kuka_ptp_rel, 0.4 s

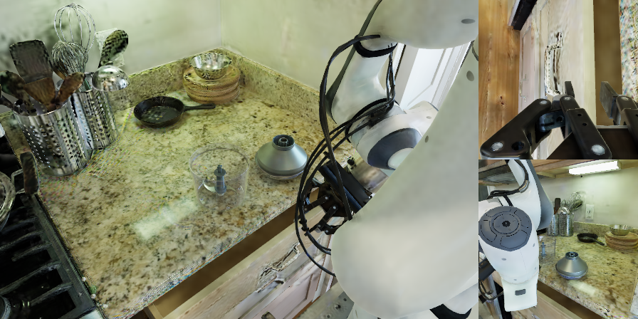R joints -12 -4 -31 -170 64 142 -21, 253 -104 -9, 34 48 -81, 91 4 40, 33. Camera -53 316 580, 62 -48 -63, -61 -79 0

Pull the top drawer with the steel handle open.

PTP_REL {A1 0.67, A2 0.60, A3 0.23, A4 0.22, A5 1.34, A6 0.40, A7 -0.65}
GRIP(32.3)
